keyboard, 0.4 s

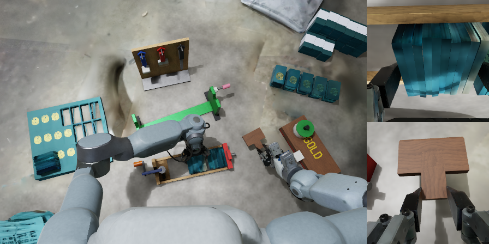R 334 1247 181, -29 79 55, 88 0 47, 30. L 56 1293 123, 8 94 -33, 98 -1 21, 80. Camera 1329, 0 97 23, 100 0 0

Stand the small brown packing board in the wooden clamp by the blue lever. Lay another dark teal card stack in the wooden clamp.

R> x30 L> r5 s1 z15
